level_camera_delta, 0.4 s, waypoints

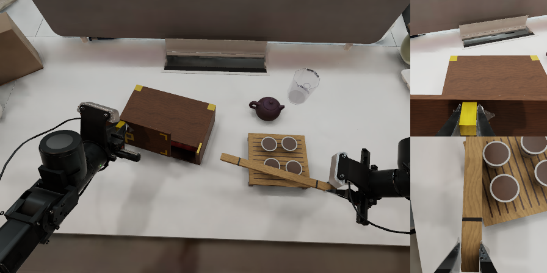R 315 633 170, -54 83 17, 31 1 95, 20. L -195 542 285, 27 46 84, 95 1 -31, 14. Camera 750, 0 90 44, 100 0 0

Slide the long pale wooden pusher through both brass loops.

R468502515502499502480 L541494509522498492486
